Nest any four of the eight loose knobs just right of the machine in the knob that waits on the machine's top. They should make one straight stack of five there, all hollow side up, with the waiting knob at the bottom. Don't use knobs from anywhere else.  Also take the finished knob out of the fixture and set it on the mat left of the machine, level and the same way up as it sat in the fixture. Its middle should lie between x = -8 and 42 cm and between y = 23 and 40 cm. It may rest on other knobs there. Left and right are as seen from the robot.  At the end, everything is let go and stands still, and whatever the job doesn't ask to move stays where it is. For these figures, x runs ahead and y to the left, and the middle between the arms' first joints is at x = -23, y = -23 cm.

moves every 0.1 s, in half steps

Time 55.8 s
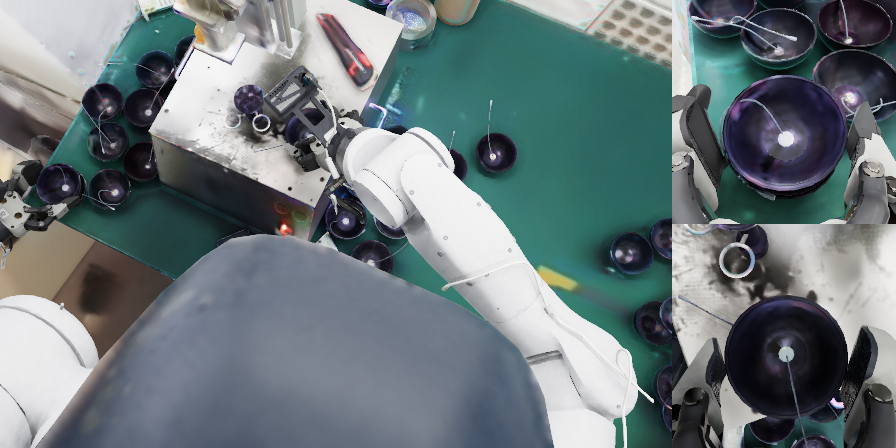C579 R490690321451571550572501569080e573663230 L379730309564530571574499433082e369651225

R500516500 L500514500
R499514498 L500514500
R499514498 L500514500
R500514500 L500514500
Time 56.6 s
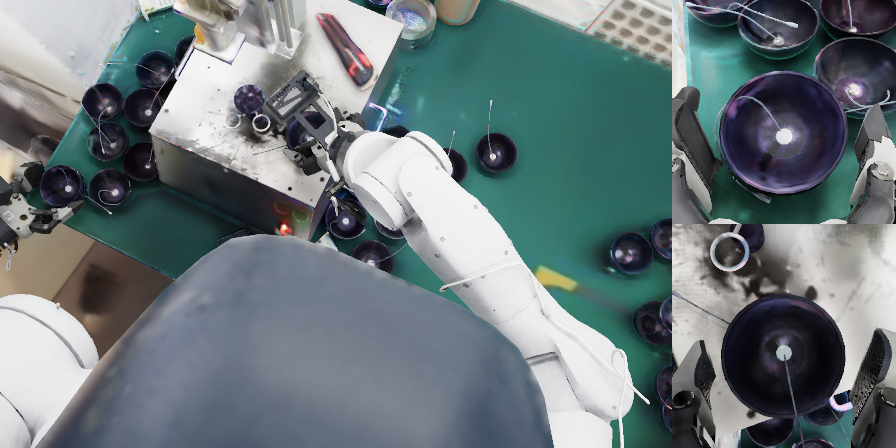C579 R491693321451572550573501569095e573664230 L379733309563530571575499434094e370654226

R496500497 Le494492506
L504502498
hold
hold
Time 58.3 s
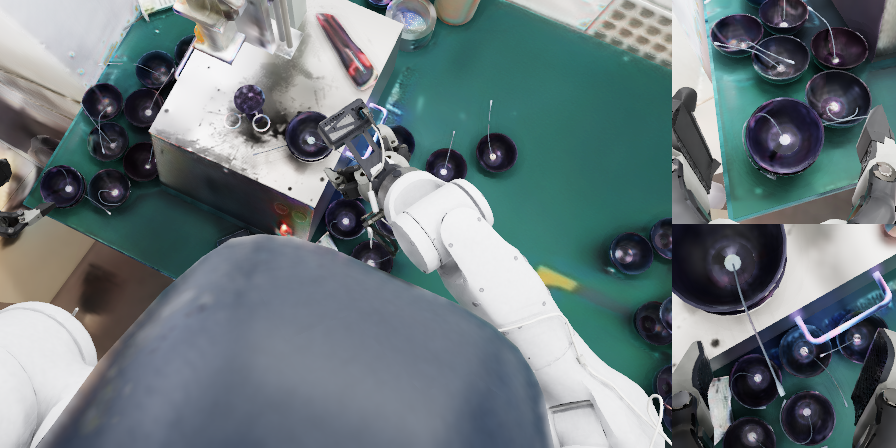C579 R508696313460571558583500556096e583668216 L375715305563531571575499434096e364636219

R546530496498520501500 L491484491
R559534500498528501500 L497496499
R549532498497522499500
R547532499500522500500 Le496494509
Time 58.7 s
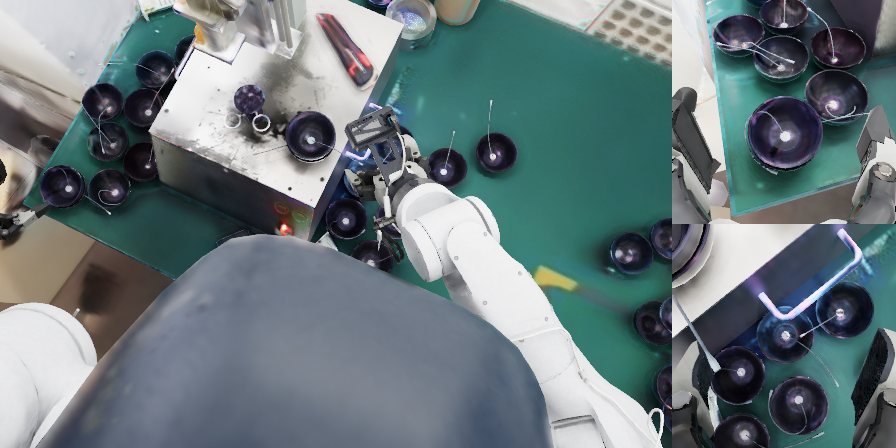C579 R518702313471571564591501541096e584671210 L374713304563531571575499434096e364634218

R558534503500528500500 Le496492509
R549534498497522499500
R548532501500522500496
R561536503500528500500
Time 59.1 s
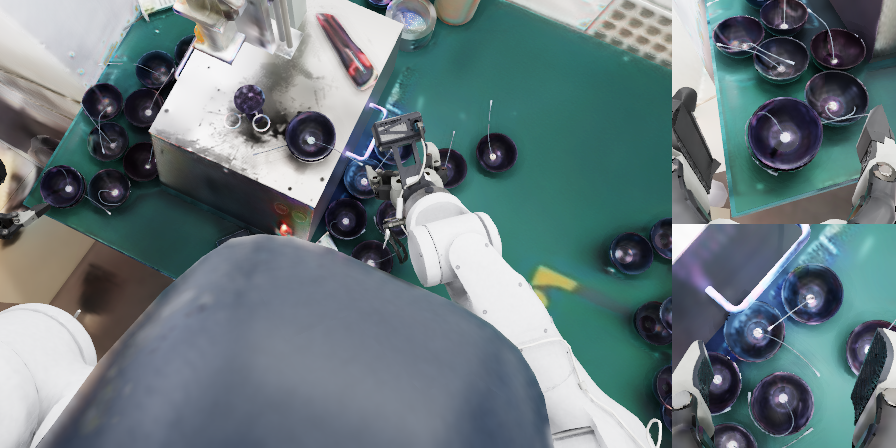C579 R529708314482571568597502524094e584674205 L374713304563531571575498434096e363633219

R552534499497522499500
R550532500497522499500
R560536502500530500500e487518480
R550532500499524498500e488518482
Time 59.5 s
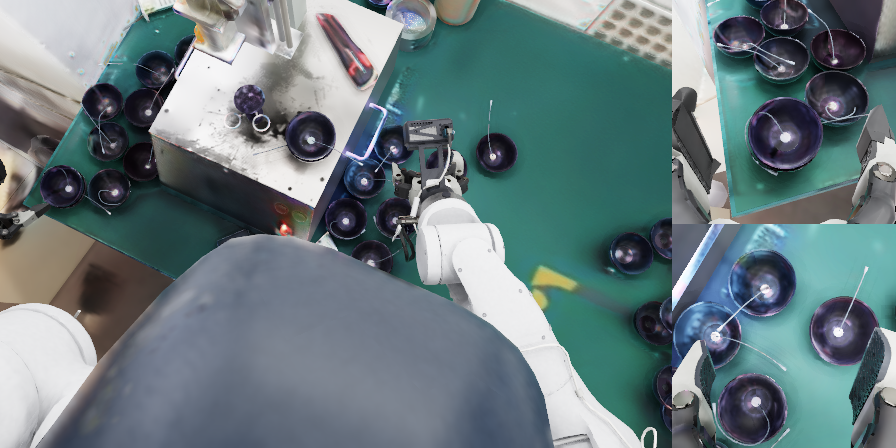C579 R540714315495571570600501506093e583676202 L374713304563530571575498434096e363633219

R539532497498520501500
R541526501498520501500
R541528501498518501500
R530520502500514500500
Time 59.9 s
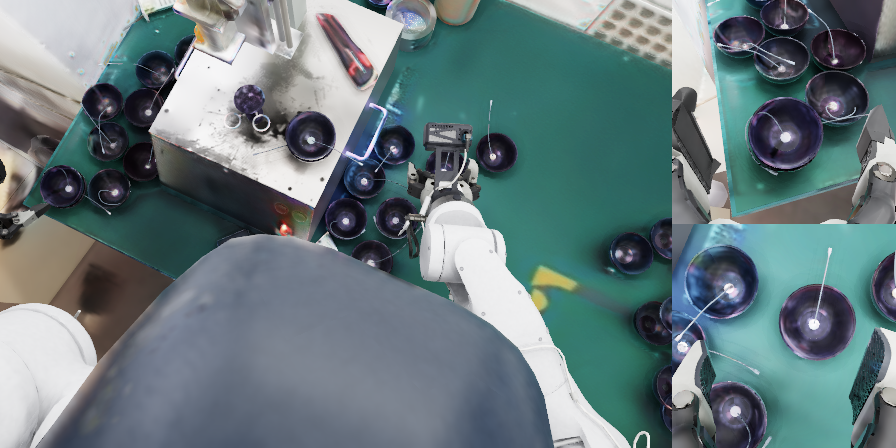C579 R548719315504571570600502492093e581678200 L374713304563530571575498434096e363633219

R525518500500512500500
R521514500500510500500
R519512501499508498500
R516510500500508500500
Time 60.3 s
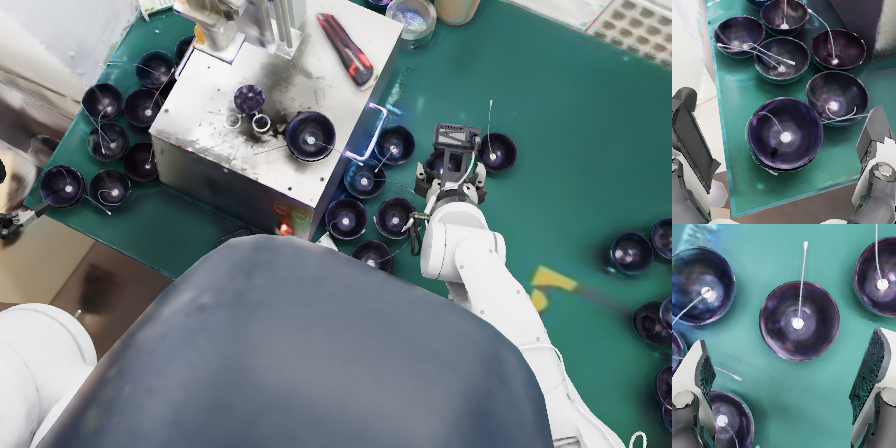C579 R552721315509571570599501486093e581679199 L374713304563530571575498434096e363633219

R513510500500506500500
R512510501498506501500
R512508501500506500500
R512508501500506500500e486510494
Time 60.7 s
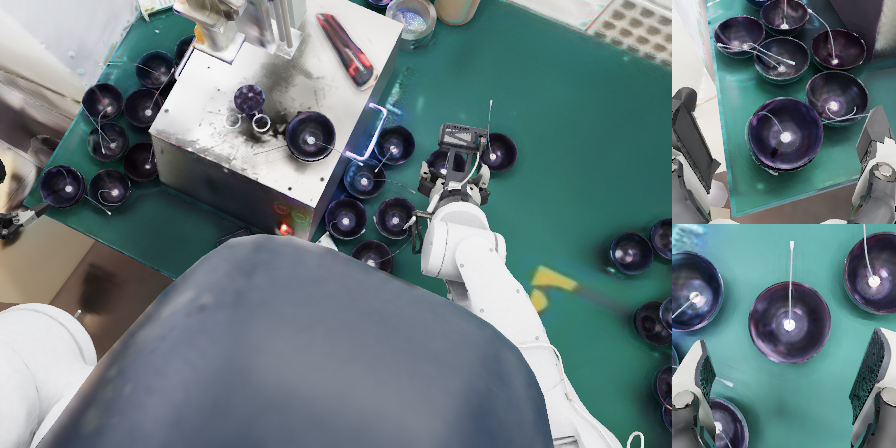C579 R554722315512571569598501482093e580679199 L374713304563530571575498434096e363633219

R509508500e486512494
R502506499
hold
hold
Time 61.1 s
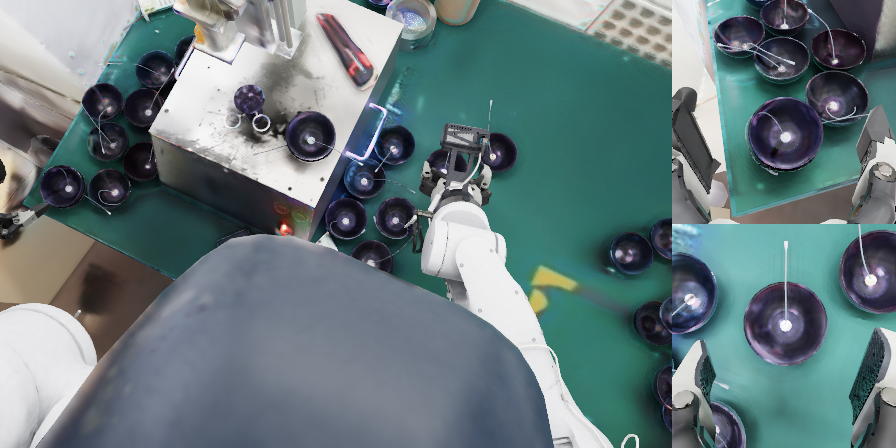C579 R555723315512571569598502481093e578681199 L374713304563530571575498434096e363633219

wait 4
R501512511
R503524523
R503532526500500500504
R503532523
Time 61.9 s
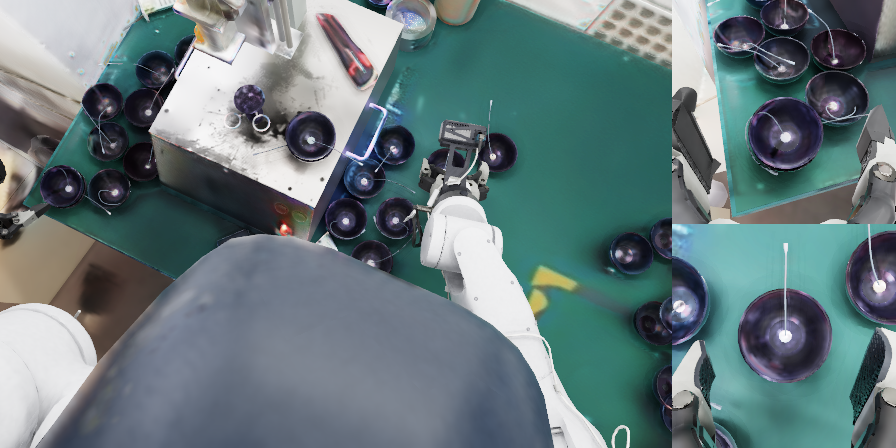C579 R555729319512572569598501481095e576681201 L374713304563530571575498434096e363633219

R502528517
R501522515
R500518513
R500508509
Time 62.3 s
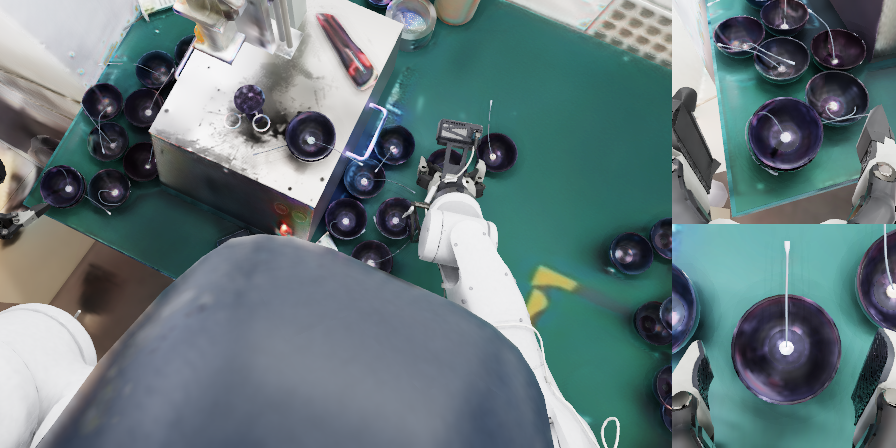C579 R555734321512572568598501481096e573682203 L374713304563530571575498434096e363633219

R501506506
R501508506
R502510504
R501510502
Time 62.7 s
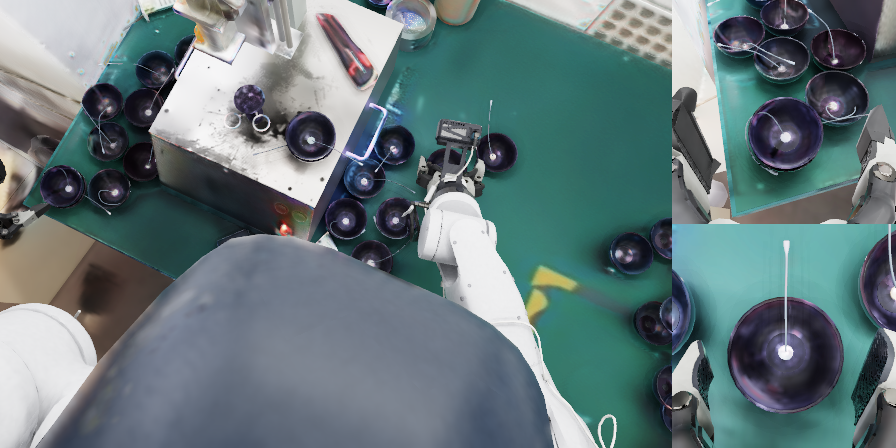C579 R555736322512572569598501481096e572682203 L374713304563530571575498434096e363633219

R500512500
R500510500
R500506500500500500460
R499502503500500500460
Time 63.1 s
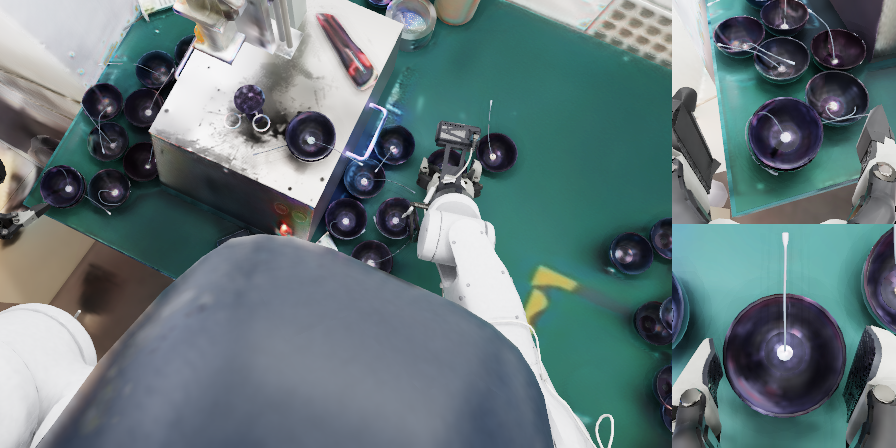C579 R555737322512572568598501481082e572683203 L374713304563530571575498434096e363633219

R499500503500500500460
R500498500500500500460
R500498500500500500460
R500498500500500500460
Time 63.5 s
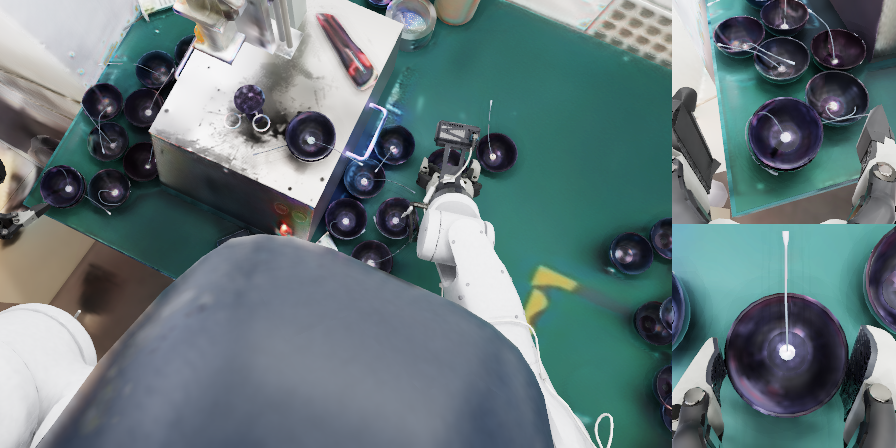C579 R555737322512572568598501481080e572682203 L374713304563530571575498434096e363633219

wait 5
R500476500
R498452501
R484422504502490499490
R470408503502480499490
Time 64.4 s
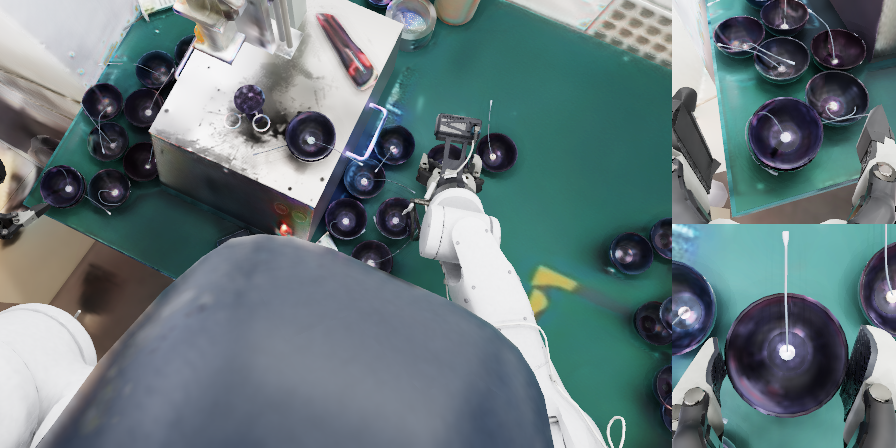C579 R552727321509573568599502485080e575680204 L374713304563530571575498434096e363633219

R457404505504472500490
R447410503504466500490
R444416501502464499490
R445414503502466499490e509484520
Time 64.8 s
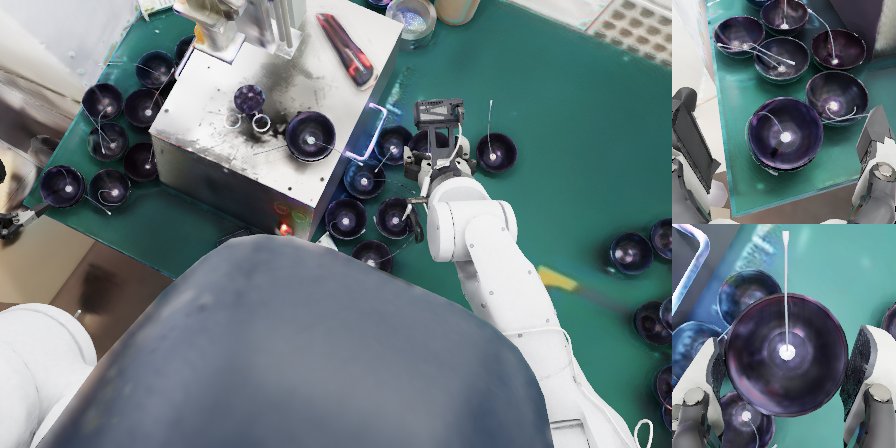C579 R541710321492572568599502510079e581676207 L374713304563530571575498434096e363633219

R445414503502466499490e504486525
R440412503503466501490
R436416496504466500490
R433422489504466500490
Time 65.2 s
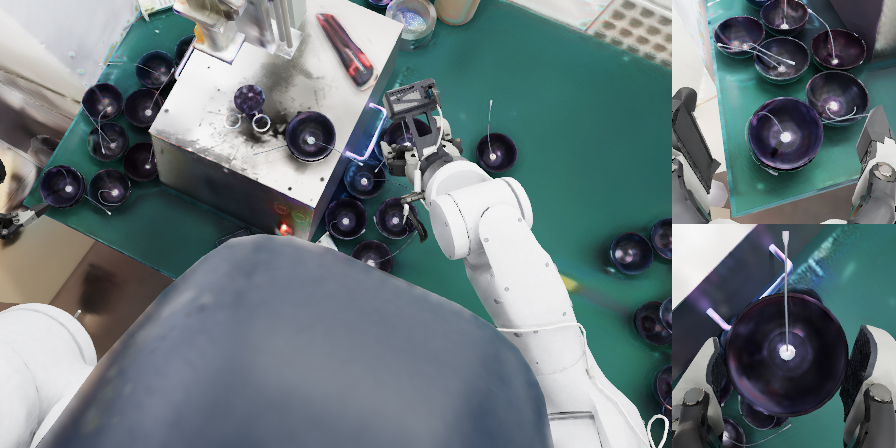C579 R528694319475572564594501535079e582672212 L374713304563530571575498434096e363633219

R427432478503466501490
R424436473503466501490
R421440468503464501490
R419442464503464501490
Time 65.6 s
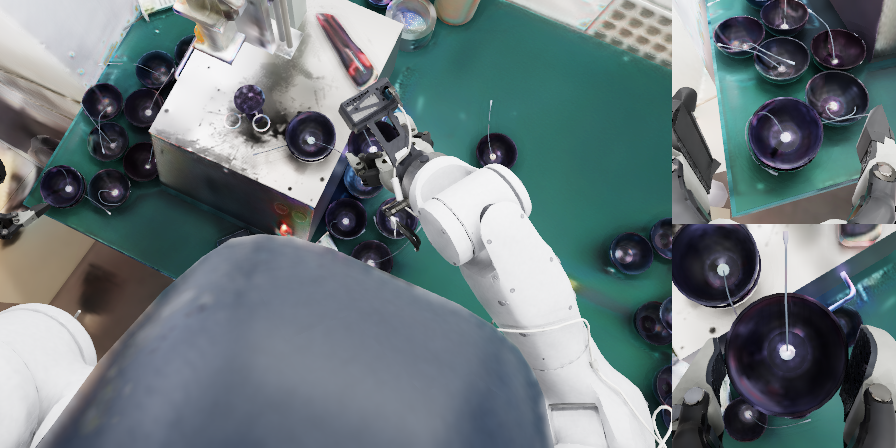C579 R513682312459572556582502557079e581669217 L374713304563530571575498434096e363633219

R427450466500468500490
R436454471500472500490
R464472488503486501490e506478520
R486488499e511484508
